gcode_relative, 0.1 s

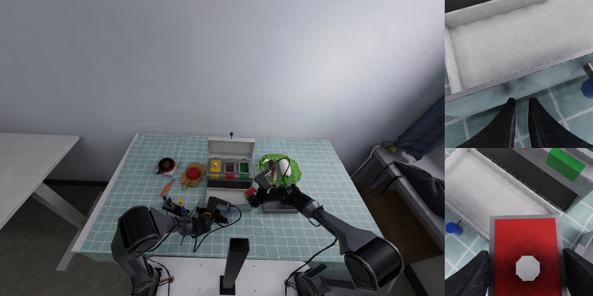R 300 -115 148, 43 35 -84, 63 -77 0, 60. L 272 60 43, 63 -23 -75, -35 -94 -1, 11. Camera -110 38 865, 70 0 -71, 2 -100 2

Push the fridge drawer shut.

T1 G91 G1 X0.0 Y0.0 Z0.0 A0.0 B0.0 C0.0 S53.6
T2 G91 G1 X11.5 Y-0.2 Z0.0 A0.0 B0.0 C0.0 S10.1
